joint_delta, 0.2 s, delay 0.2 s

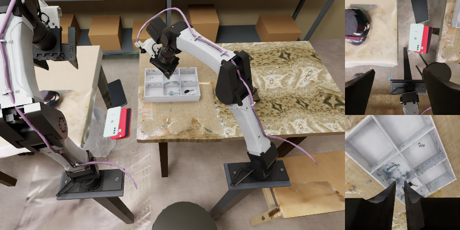R joints 39 134 132 -67 2 -18, 402 11 113, 30 20 -93, 81 -56 14, 15. L joints 11 86 111 -87 4 9, 278 348 304, 47 2 -88, 2 -100 -1, 87. Camera -240 40 777, 55 -4 -83, -6 -100 1

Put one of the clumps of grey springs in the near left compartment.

R552435390468507595499 L500500500500500500501
